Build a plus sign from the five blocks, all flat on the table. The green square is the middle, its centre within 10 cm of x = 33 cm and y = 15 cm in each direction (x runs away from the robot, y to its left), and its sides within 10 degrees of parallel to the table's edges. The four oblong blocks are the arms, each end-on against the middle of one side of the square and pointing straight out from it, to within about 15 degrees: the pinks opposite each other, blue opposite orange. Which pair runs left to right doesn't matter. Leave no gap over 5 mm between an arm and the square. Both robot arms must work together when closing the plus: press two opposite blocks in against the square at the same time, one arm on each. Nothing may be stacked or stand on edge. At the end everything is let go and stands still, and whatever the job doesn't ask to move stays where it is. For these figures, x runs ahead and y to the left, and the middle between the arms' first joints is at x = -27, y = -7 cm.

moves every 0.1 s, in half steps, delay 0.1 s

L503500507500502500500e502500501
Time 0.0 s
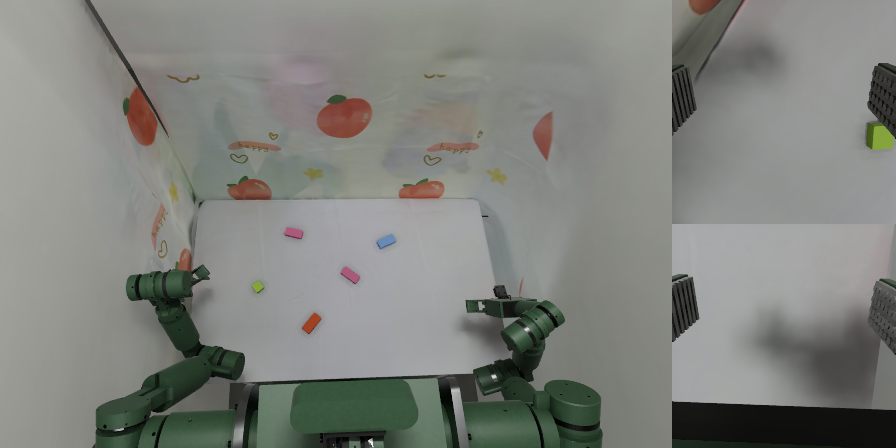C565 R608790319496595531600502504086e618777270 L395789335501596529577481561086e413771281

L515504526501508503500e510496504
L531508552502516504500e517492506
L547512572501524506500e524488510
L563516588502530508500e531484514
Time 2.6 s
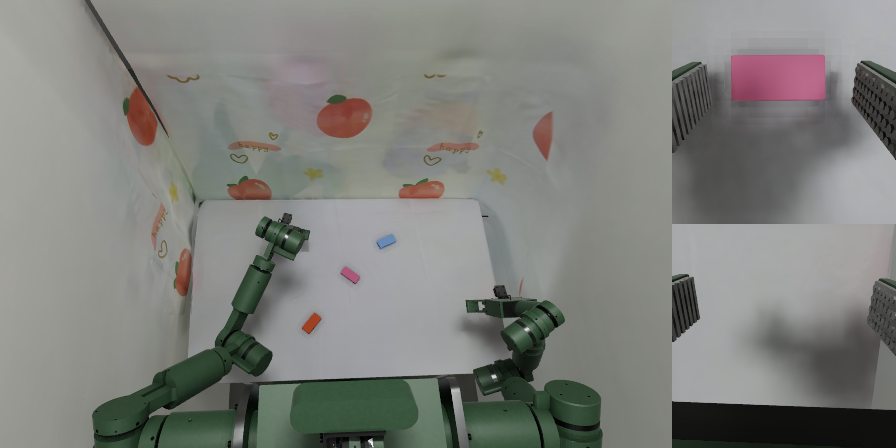C565 R608790319496595531600502504086e618777270 L464812390511591539596500472074e433758289

L501524503
L502522508
L501514506e481502507
L501508503500500500493e479504508
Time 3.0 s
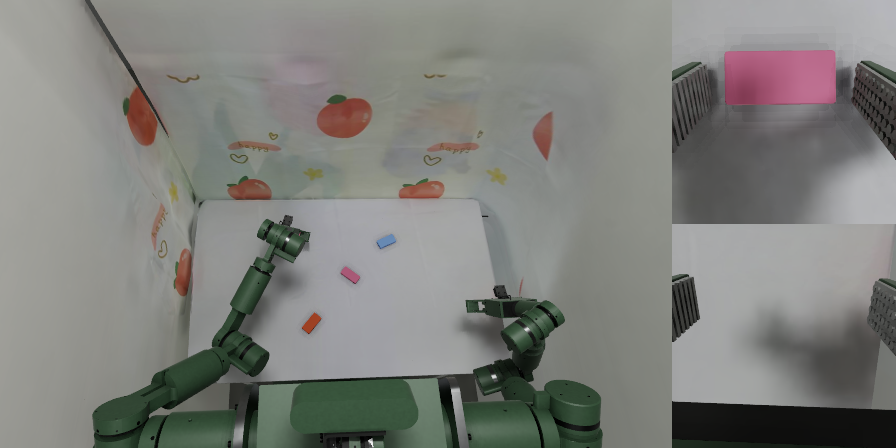C565 R608790319496595531600502504086e618777270 L465816390511591539596500472074e431759289

L497508505500500500493
L498504503500498500482
L500500500500500500488
L500500500500500500494
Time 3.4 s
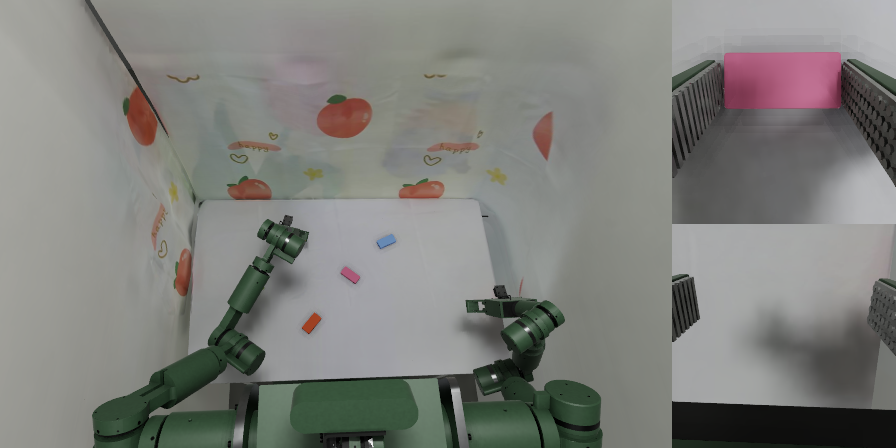C565 R608790319496595531600502504086e618777270 L465817391511591539596500472059e429759290

hold
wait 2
L500490500500500500507
L500480500
L502474501
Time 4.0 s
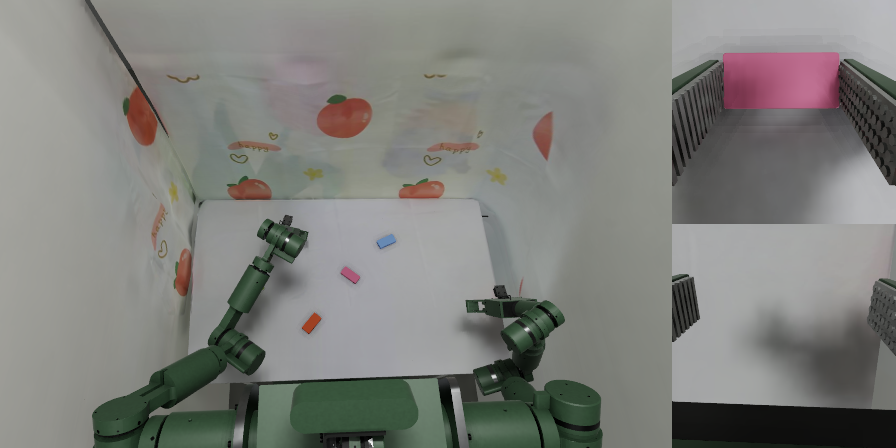C565 R608790319496595531600502504086e618777270 L464815391511592539596500473059e429759291

L502472501
L502472501502502501500e487494513
L502470501e483494516
L496484502
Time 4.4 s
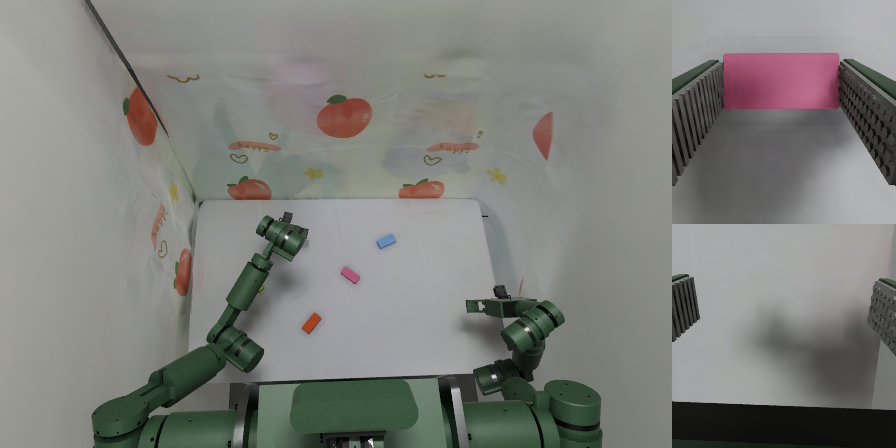C565 R608790319496595531600502504086e618777270 L465809391511591539596501472059e428757292

L499496502
hold
hold
L496500495e497504498
L485500479500494500500e494516487
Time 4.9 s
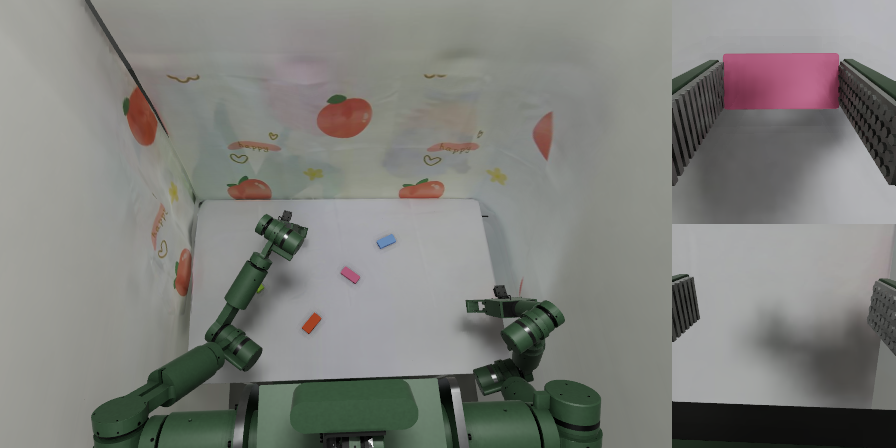C565 R608790319496595531600502504086e618777270 L464808391511591539596501472059e427759292

L474502458501488503500e492532471
L467504440501484503500e490544459
L465504424500480500500e487548449
L464502417499478497500e486548447
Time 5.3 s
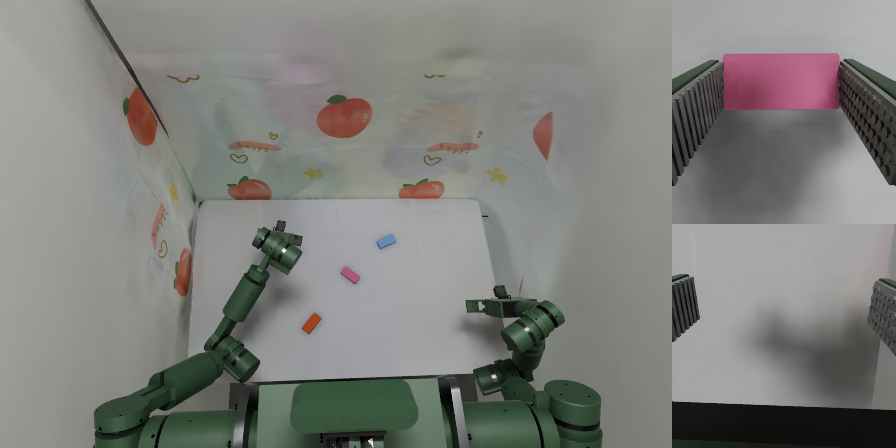C565 R608790319496595531600502504086e618777270 L457808378505591541599502484059e425765285

L470502420499480497500e487542449
L476502433499486497500e491532457
L486502458499492497500e494520472
L496502483e497506489
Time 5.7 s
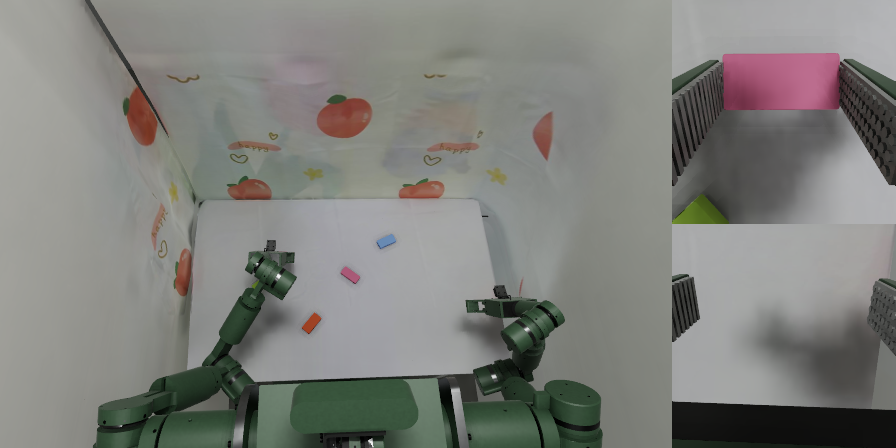C565 R608790319496595531600502504086e618777270 L452808365502591541600500495059e423772277

hold
hold
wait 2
L500510500
L500520500
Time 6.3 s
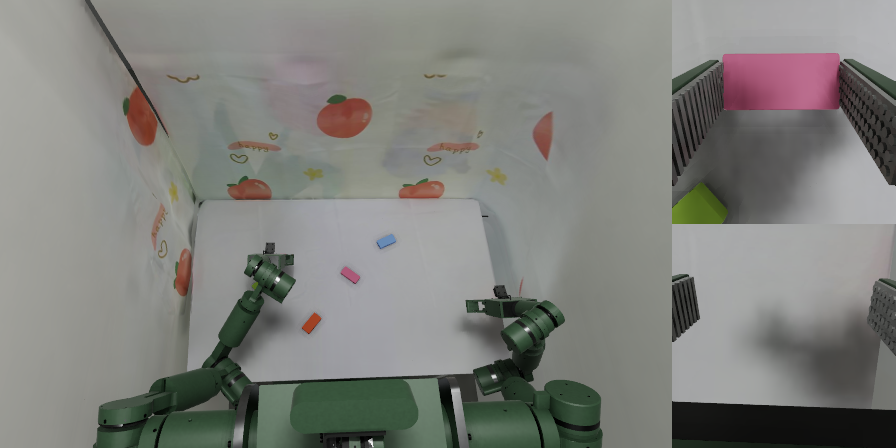C565 R608790319496595531600502504086e618777270 L452809365502591541600500495059e423773275

L500524500
L500526500
L498526499
L498524499
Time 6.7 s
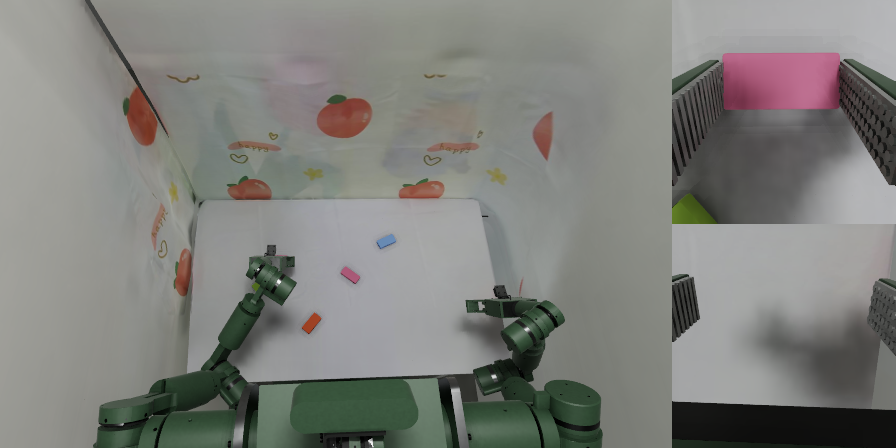C565 R608790319496595531600502504086e618777270 L452814365502591541600500495059e421775273

L498514499
L498508499
L500508500
L500506500499500502514
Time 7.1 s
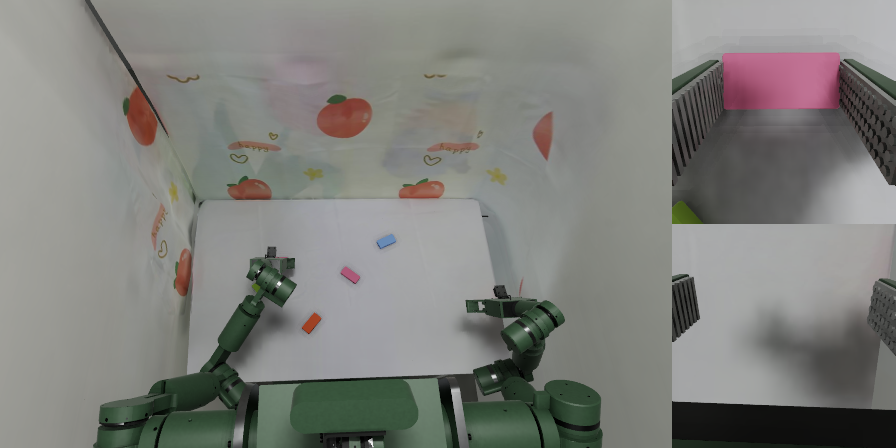C565 R608790319496595531600502504086e618777270 L452817365502591541600500495059e421775272

L500502500499500502514
L500498500500500500511
hold
hold
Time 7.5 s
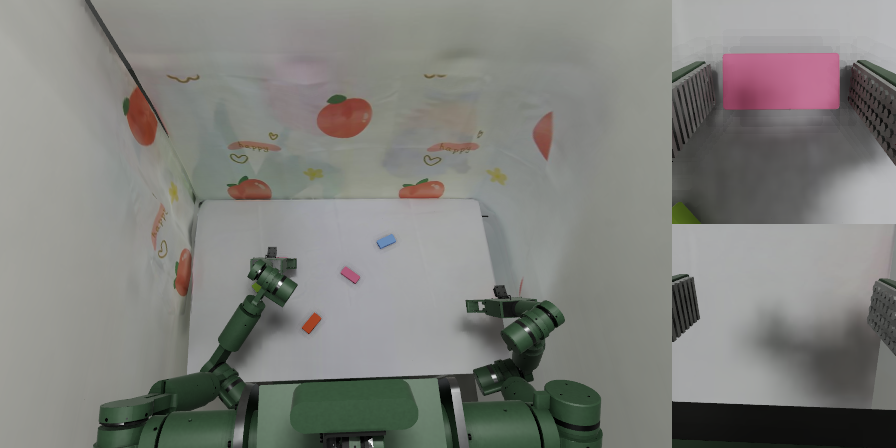C565 R608790319496595531600502504086e618777270 L452817365502591540600500495071e421775273

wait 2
L499494497
L500486496
L501478491
L499474490
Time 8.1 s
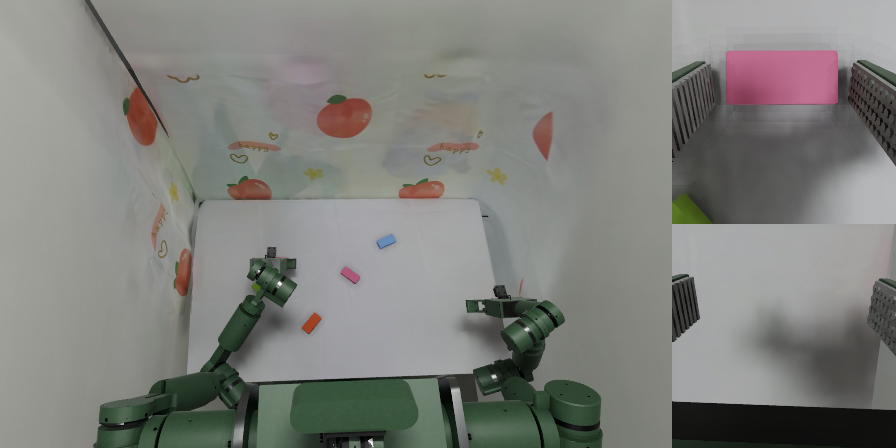C565 R608790319496595531600502504086e618777270 L452814363501592540600500496071e421775273

L501474491500500500478
L502474489500500500478
L501480491501500498484
L500486496
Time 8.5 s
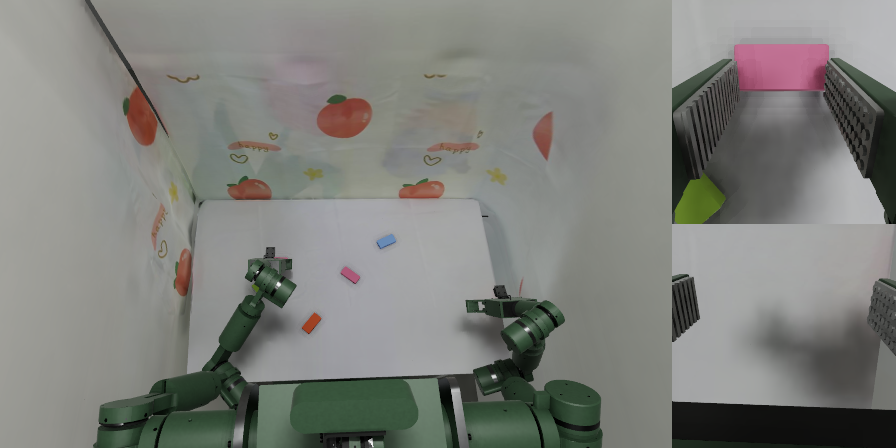C565 R608790319496595531600502504086e618777270 L452809361502591540600500496044e423774273

L499494497
hold
hold
hold
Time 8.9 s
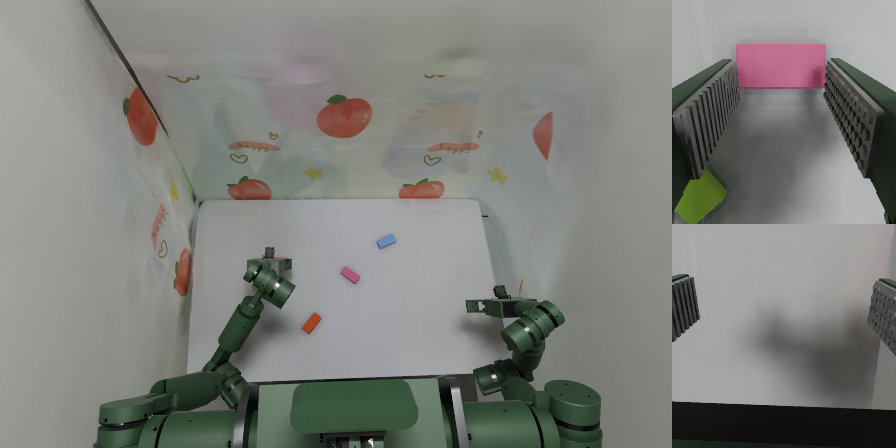C565 R608790319496595531600502504086e618777270 L452809361502591540600500496047e423774274

L513498506502504501500e502498504
L546498521504518500500e506492513
L588498536507534500500e510484525
L625496545508546498500e515474537
L653494545510556499500e519466545
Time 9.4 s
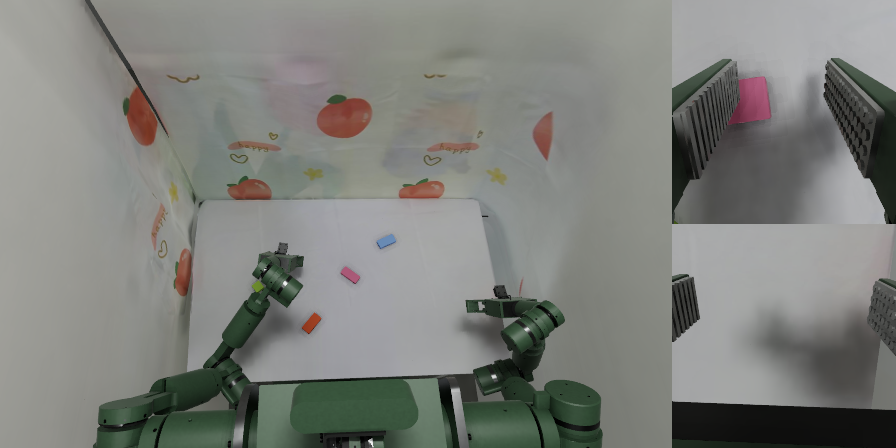C565 R608790319496595531600502504086e618777270 L470808368513589543596500472047e425771278

L671494540513562498500e522460549
L674494530512564496500e521454550
L671494521513562494500e522450549
L657494512515556495500e521448546
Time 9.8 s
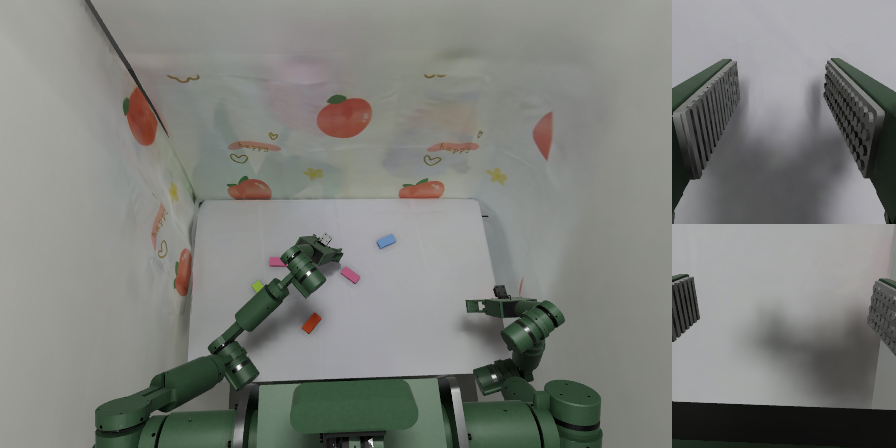C565 R608790319496595531600502504086e618777270 L508808374536584540572502431047e429761288

L637496507515548495500e521448541
L614496509513540494500e520448536
L590496511513532494500e518452532
L565492512512524496500e513460525
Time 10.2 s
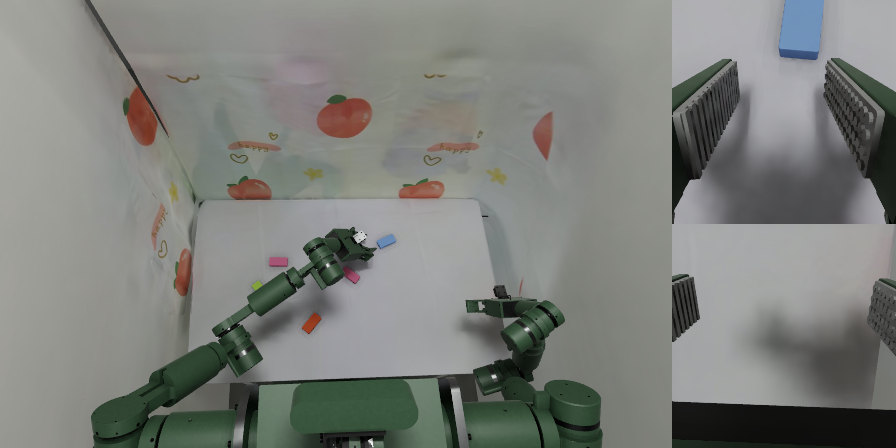C565 R608790319496595531600502504086e618777270 L534807376552578535547508412047e433752296

L543494510508516498500e513468517
L524496508504510498500e508482510
L508498503e502494504
hold
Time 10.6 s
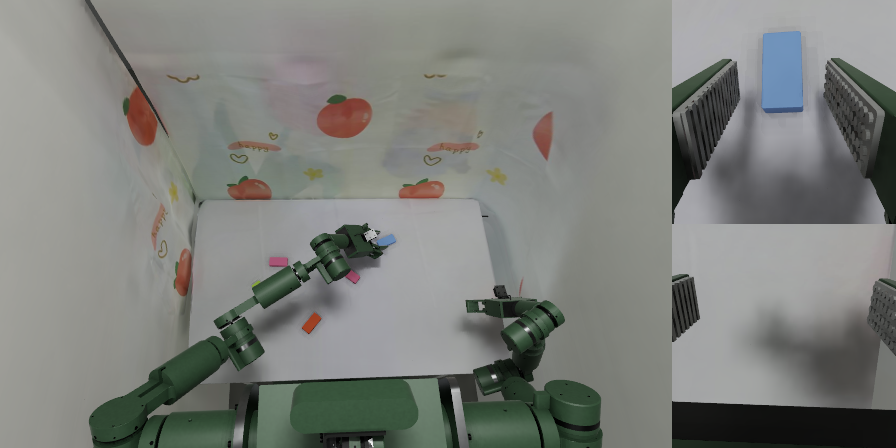C565 R608790319496595531600502504086e618777270 L540806377556576533540510409047e435747299

hold
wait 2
L503510502
L507520504
L507524504
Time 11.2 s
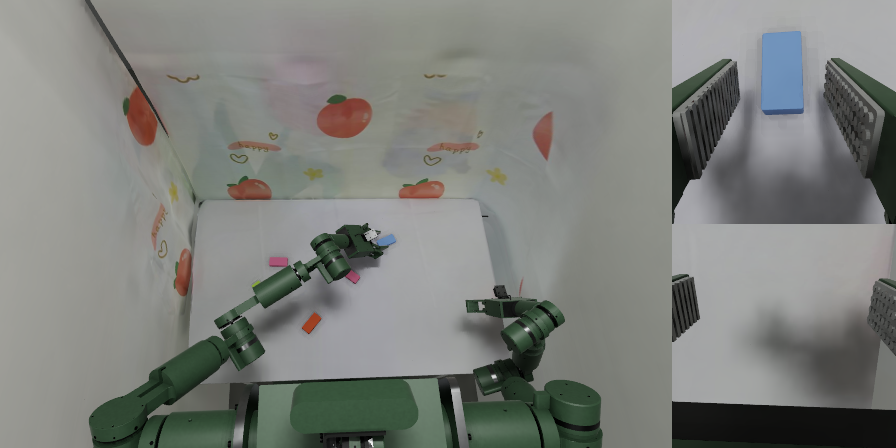C565 R608790319496595531600502504086e618777270 L541808378556576533540510409047e436746299

L507524504
L510520506
L512518507
L510514506
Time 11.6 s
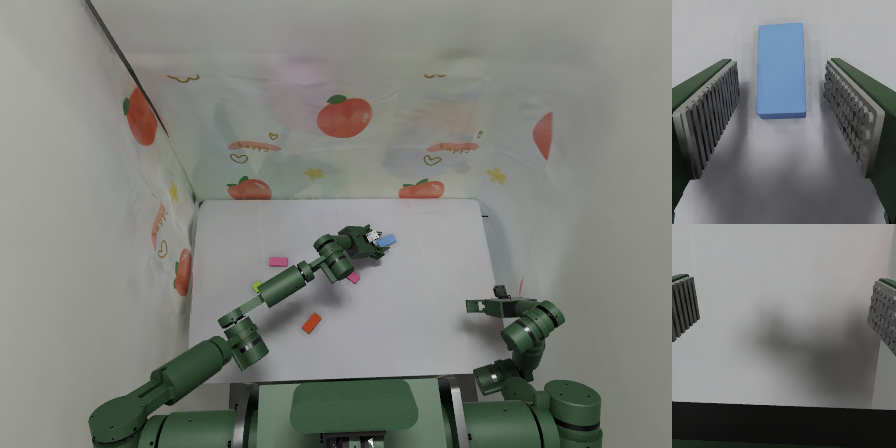C565 R608790319496595531600502504086e618777270 L543813379556576533540510409047e439744298

L507510504500500500489
L507508504502500501489
L506504501502500501481
L503500499500500500492
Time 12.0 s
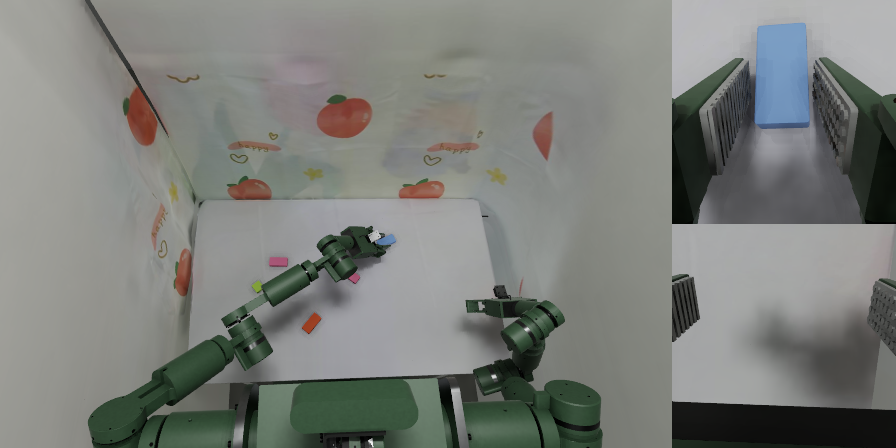C565 R608790319496595531600502504086e618777270 L544815380556576534540511409032e441742298

L500500500500500500495
hold
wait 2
L500490500
L500480500
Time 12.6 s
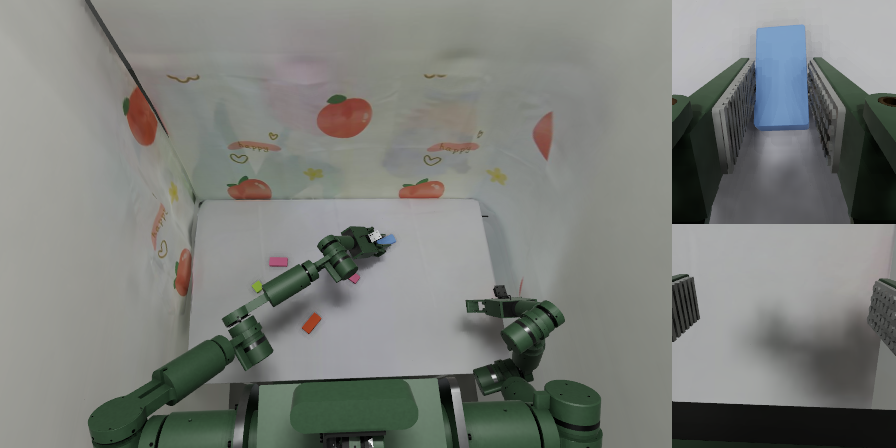C565 R608790319496595531600502504086e618777270 L544814380556576533540511409029e441741298

L500474500
L500472500
L499472502
L499472502
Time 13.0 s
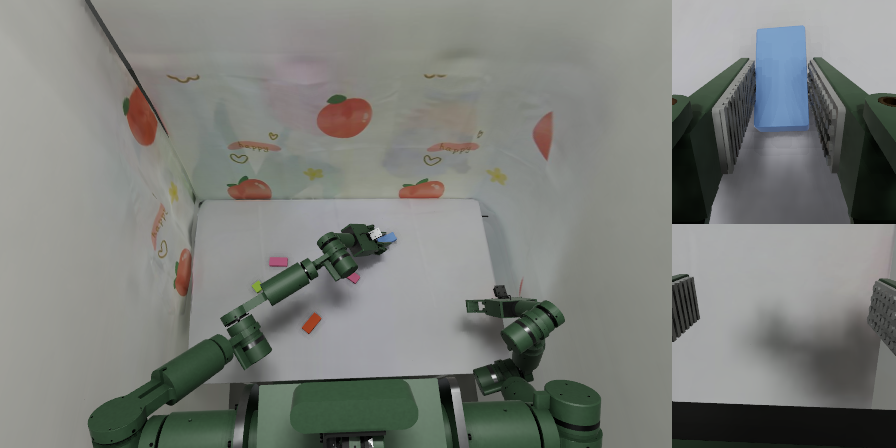C565 R608790319496595531600502504086e618777270 L544808380555576534540511409029e440741299

L502484501
L502496501
hold
hold
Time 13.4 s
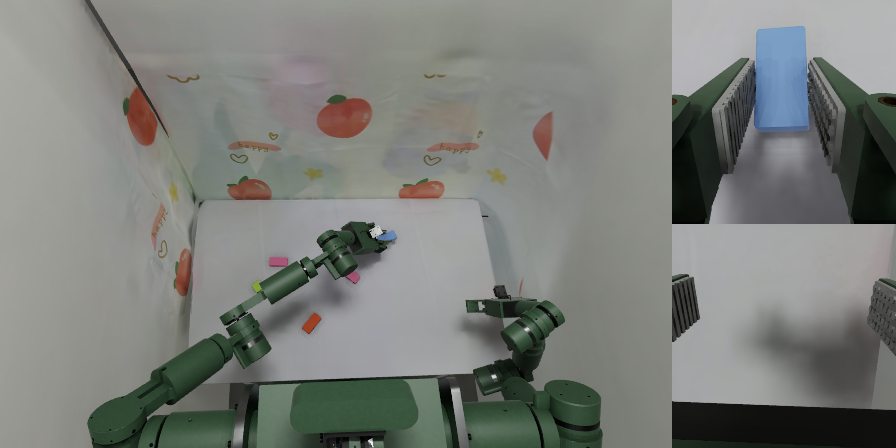C565 R608790319496595531600502504086e618777270 L544806380555576534540511409029e440741299

L498500499e500502500
L494504494499496502500e500510493
L489510491498492503500e500522486
L482510487498490503500e499534478
L472508488501484503500e497546470
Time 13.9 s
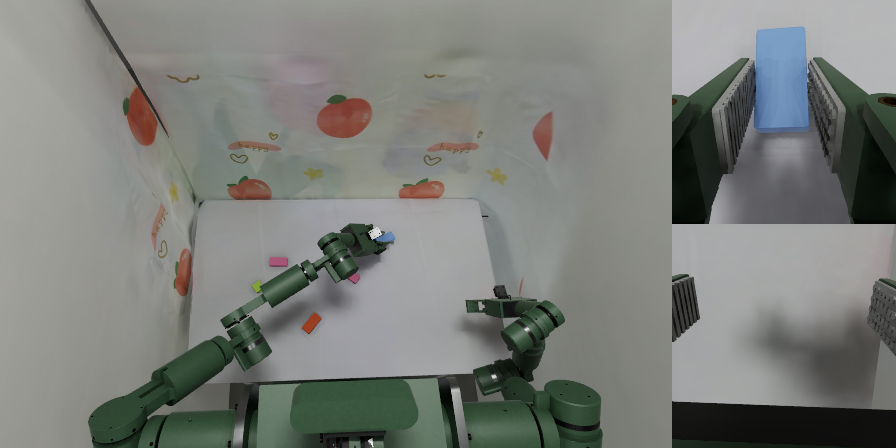C565 R608790319496595531600502504086e618777270 L542807379552578536544511411029e440746296

L460508492501478503500e495554462
L446506497501472503500e499554457
L431500502502464501500e498554450
L411498504500458500500e497556444
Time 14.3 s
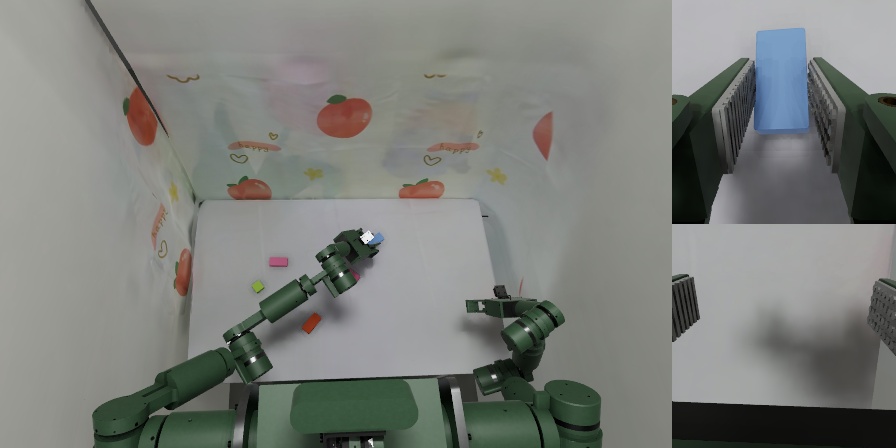C565 R608790319496595531600502504086e618777270 L530808379541578547562514423029e440756287

L391494505501452498500e499552441
L376492503501446498500e498550438
L366494497501446498500e498544438
L360494491502446497500e498540438
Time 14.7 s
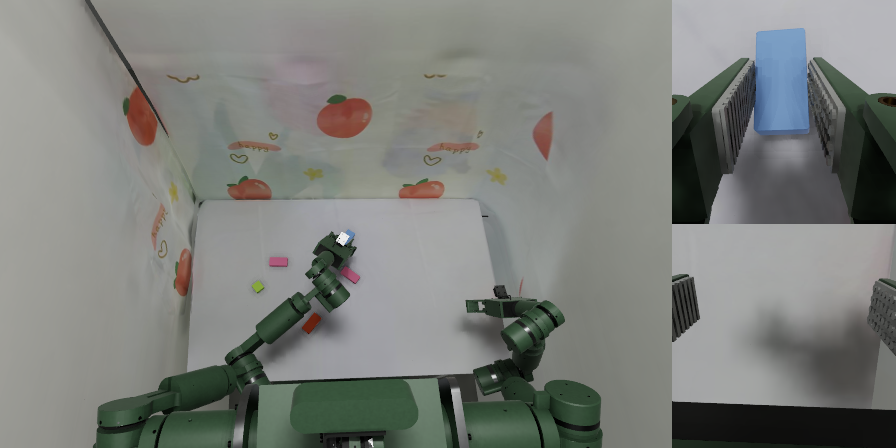C565 R608790319496595531600502504086e618777270 L503806380521577560587514453029e439766275

L359496481500446496500e496534441
L370498474500452496500e498526450
L389498474501460498500e499520457
L416500476499468497500e500512469
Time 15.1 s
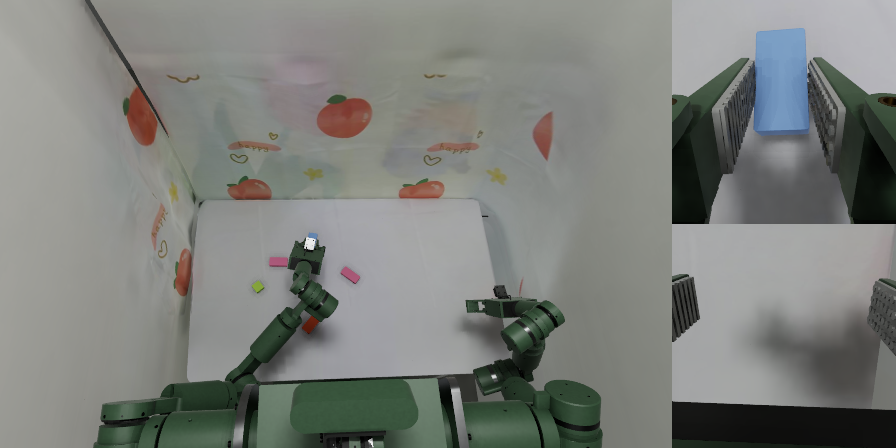C565 R608790319496595531600502504086e618777270 L475804375499576565599512488029e439772265

L452500487499482497500e500506481
L483502494500494500500e500502493
L495502497
hold
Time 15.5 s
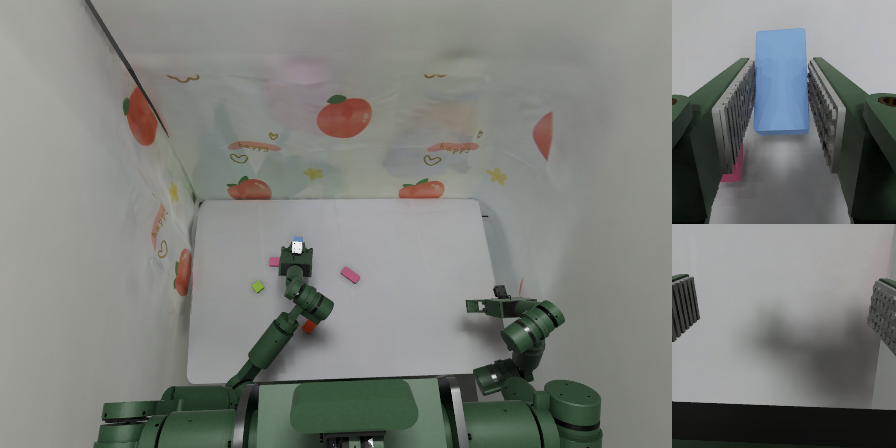C565 R608790319496595531600502504086e618777270 L469805374495576565599511495029e439774262

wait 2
L499508502
L499516502
L499520502e473508514
L499522502e466510517
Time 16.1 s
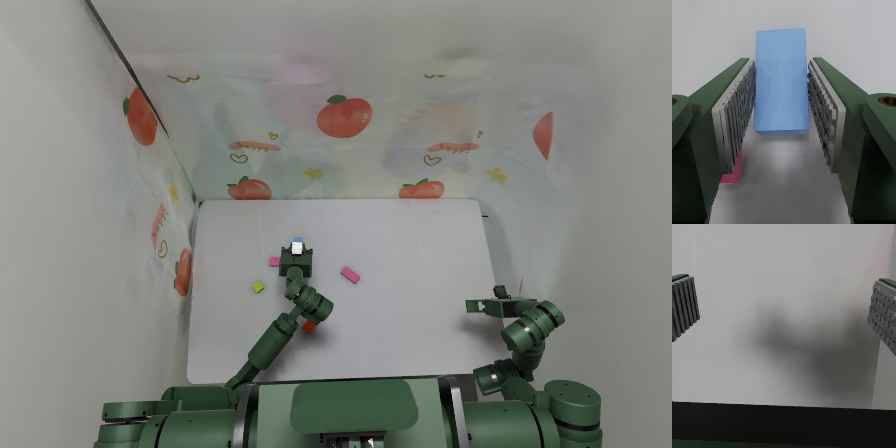C565 R608790319496595531600502504086e618777270 L469808374495576564599510496029e437774262

L498518503
L499518502
L500522500
L500524500e477506507
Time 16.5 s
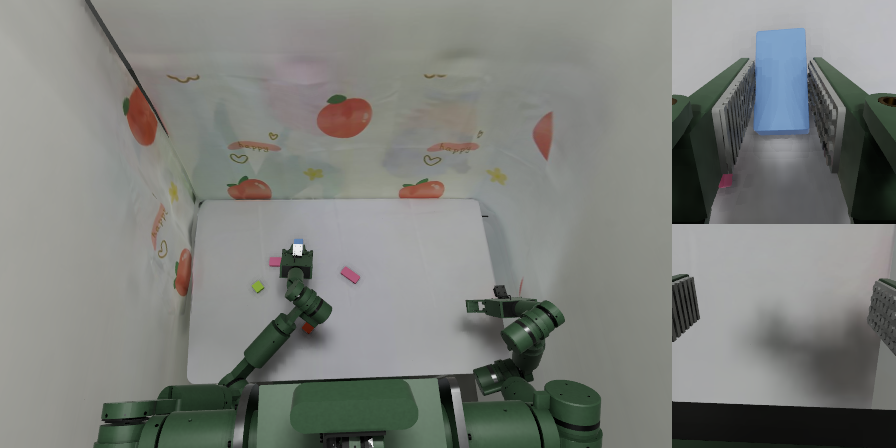C565 R608790319496595531600502504086e618777270 L469812374495576565599511496029e433776263

L498518499e477506511
L497510501
L500504500500500500513
L500502500500500500513
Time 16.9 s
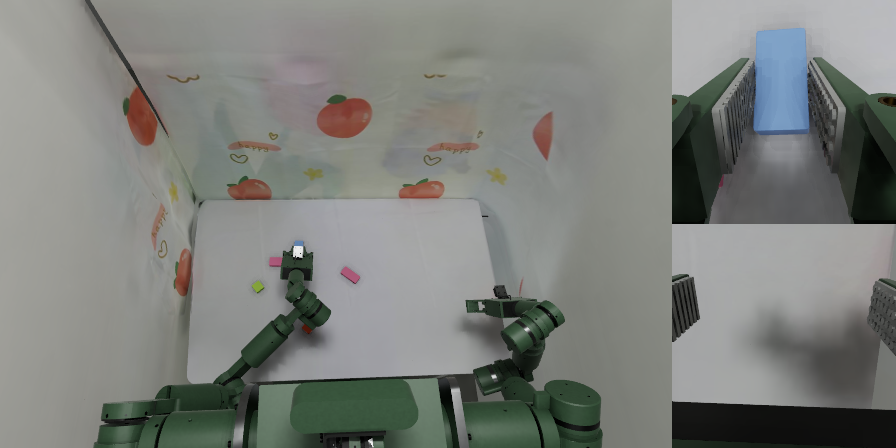C565 R608790319496595531600502504086e618777270 L469814374495576565599511496031e430776264

L500500500500500500511
hold
hold
hold
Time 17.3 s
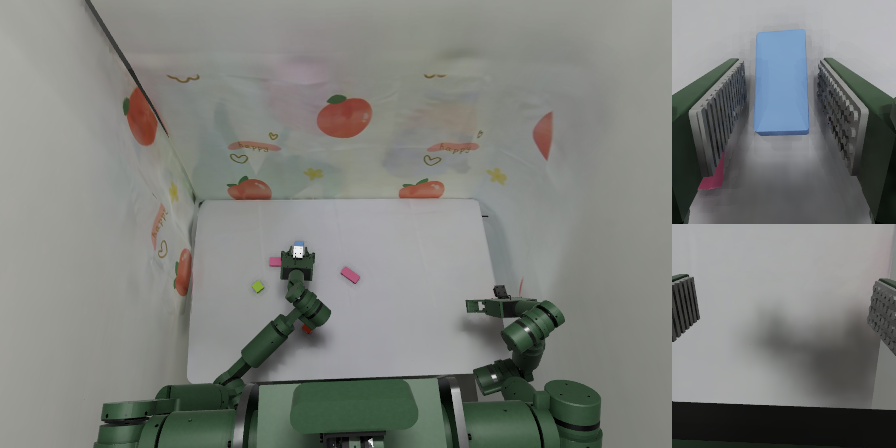C565 R608790319496595531600502504086e618777270 L469814374495576565599511496040e430776264

hold
L500494496
L501488491
L501484487
L502480482
L502478482500500500508
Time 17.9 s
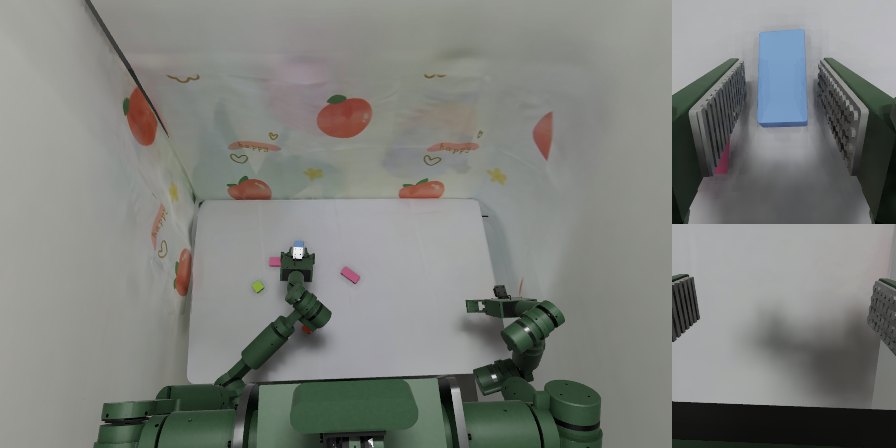C565 R608790319496595531600502504086e618777270 L469811371495576565599511496040e431777263

L502480482500500500508e496502502
L502480482500500500506e494502501
L501478484
L502488489
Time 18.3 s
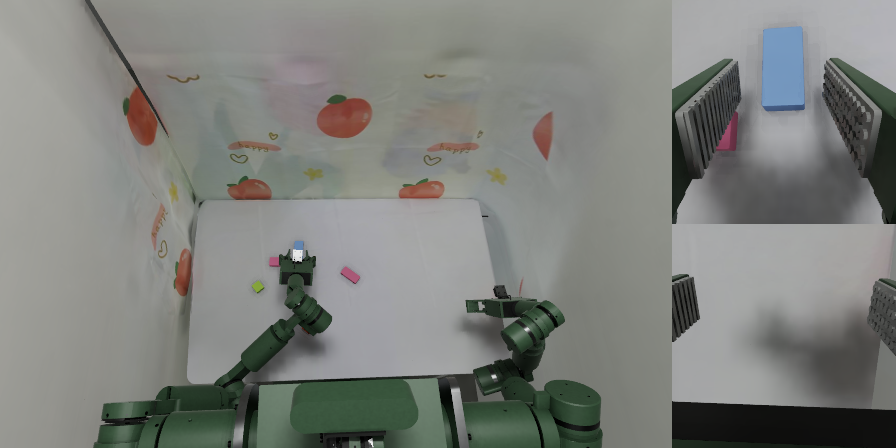C565 R608790319496595531600502504086e618777270 L469806367494576564599511496046e431777263

L502498497
hold
hold
L488502497497494498500e499500502
L455506486488478493500e500496507
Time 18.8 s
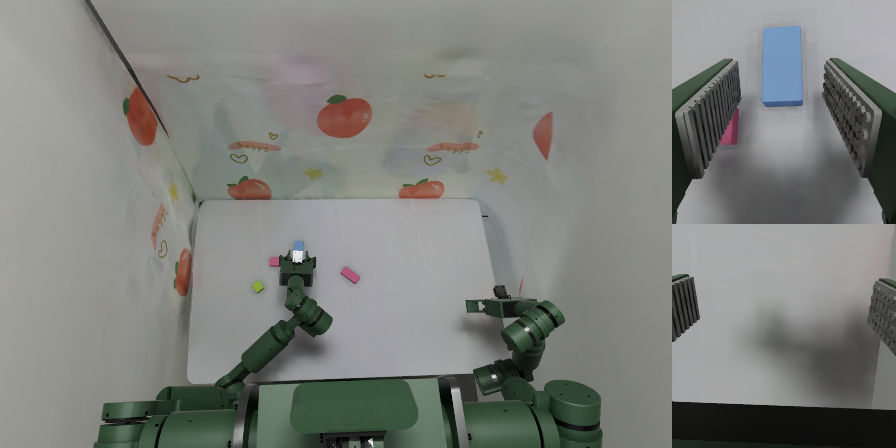C565 R608790319496595531600502504086e618777270 L469807367494577563599510498046e431776263

L421508468481460486500e503494514
L403508447474446481500e503490518
L402506430470440479500e505488522
L415500421470440479500e506488520
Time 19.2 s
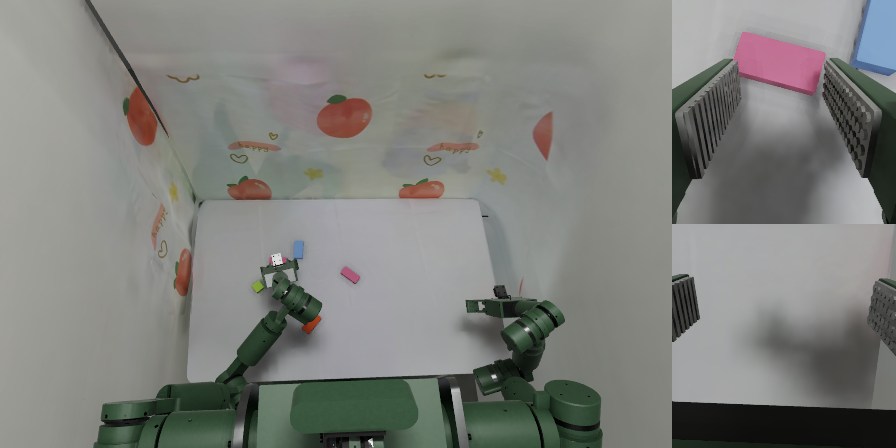C565 R608790319496595531600502504086e618777270 L449809355484589543594501535046e432775266

L432496420473446483500e506488520
L452492433478458486500e505490515
L474494458486476492500e504494509
L492498486497492498500e501498503
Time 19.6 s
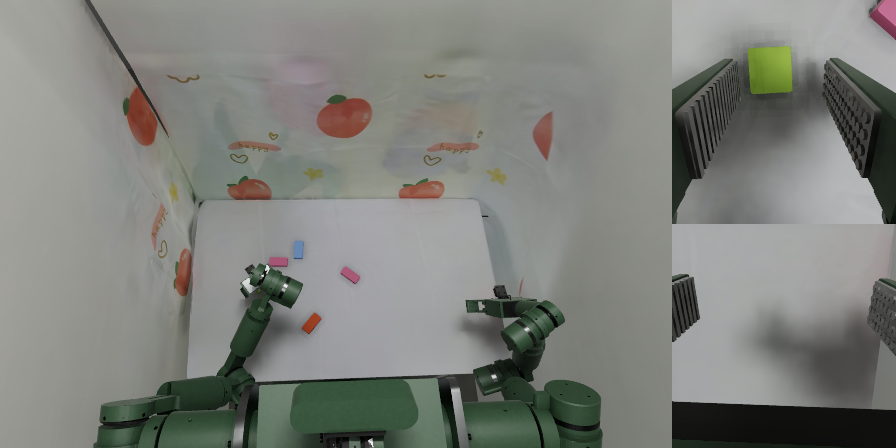C565 R608790319496595531600502504086e618777270 L438808341483596522579500562046e433773269

hold
hold
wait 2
L498510503
L497520505
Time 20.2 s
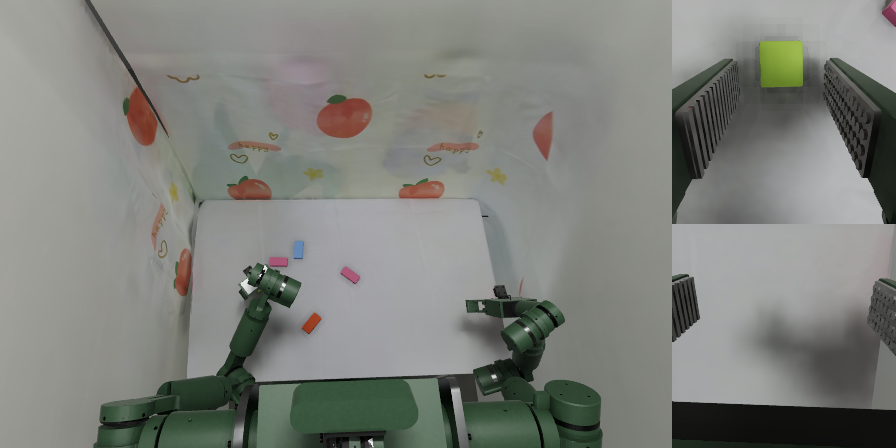C565 R608790319496595531600502504086e618777270 L438809341483596522578500562046e432773269

L495522504
L495522504498498499500
L495524504e477508502
L495522504e475508503
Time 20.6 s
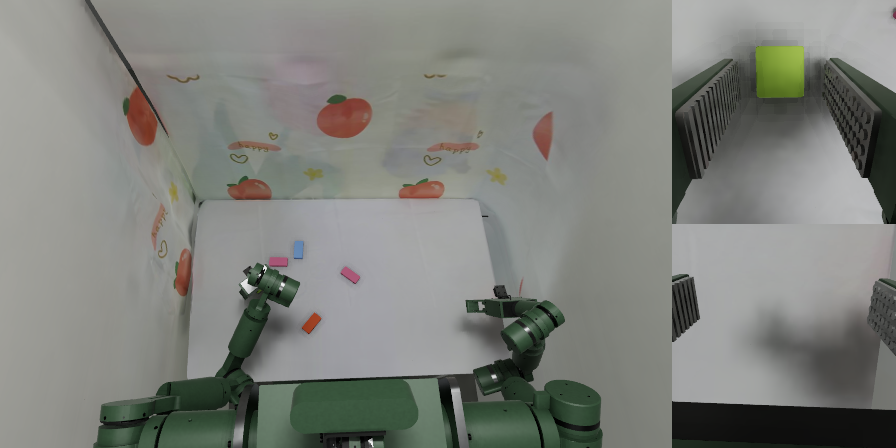C565 R608790319496595531600502504086e618777270 L437814342483596521578500563046e431774268

L495512504
L497508501500500500490
L499510502500500500490
L500506500500500500482
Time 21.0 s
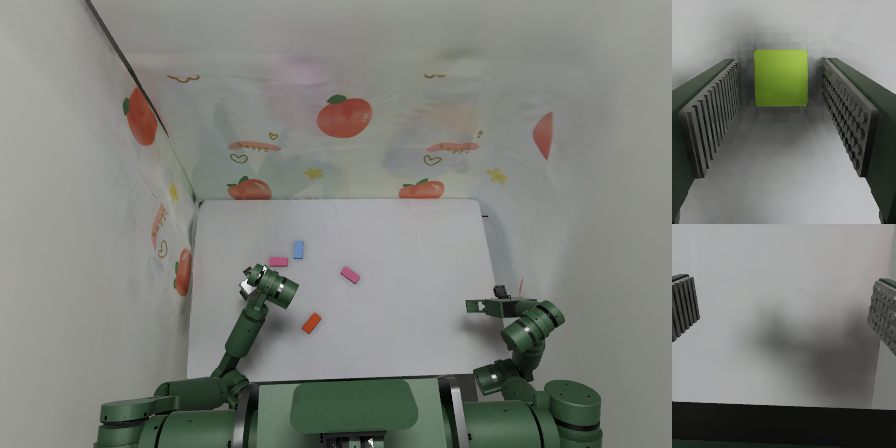C565 R608790319496595531600502504086e618777270 L436816343483596521578500563035e428775268

L500502500500500500492
L500500500500500500495
hold
hold
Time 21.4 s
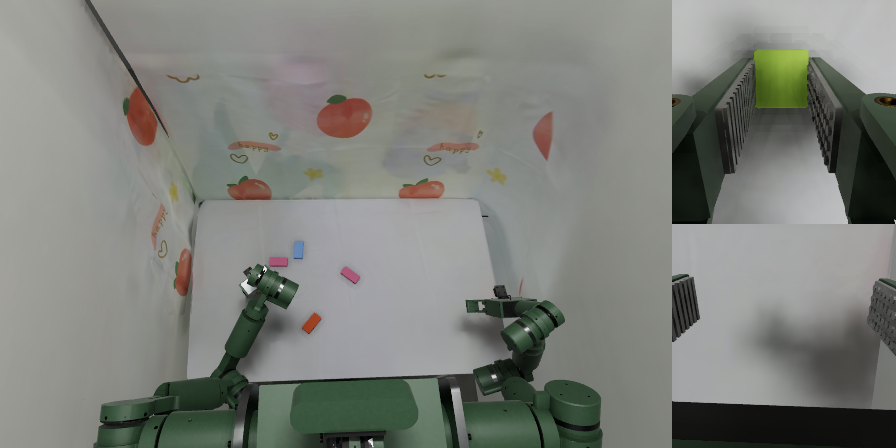C565 R608790319496595531600502504086e618777270 L436816343483596521578500563027e428775268

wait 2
L500490500
L500480500
L499474502499502502500
L499472502499504502500
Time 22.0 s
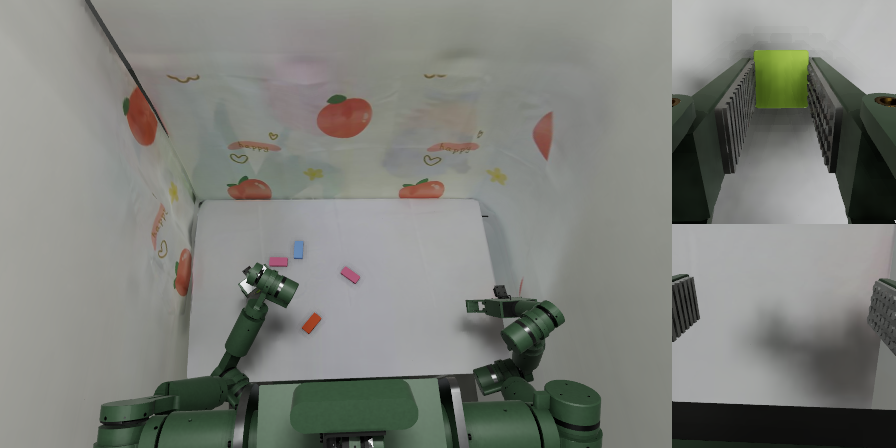C565 R608790319496595531600502504086e618777270 L436813342482596521578501563027e428774270

L502472501e492494521
L502472501502504501500e490494520
L499484502
L501496503
